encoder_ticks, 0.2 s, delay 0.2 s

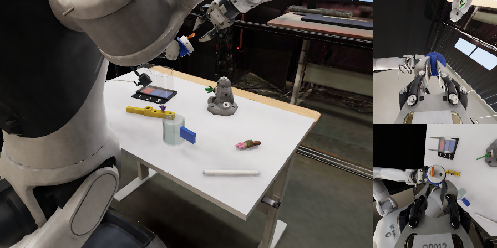R joints 34 -59 -51 -86 82 -6 52, 448 -45 275, -5 75 -66, 21 -63 -74, 26. L joints 4 -46 41 -114 169 -5 -42, 422 15 216, 59 -80 -11, 71 58 -40, 12. Camera -253 -539 490, 67 52 -53, 61 -79 0
2433,1378,1463,1066,2985,1979,2642,26,2095,1520,2518,752,3970,1996,1568,12

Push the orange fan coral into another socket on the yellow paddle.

2436,1366,1471,1089,3021,2020,2655,27,2045,1485,2579,753,3935,2006,1526,0
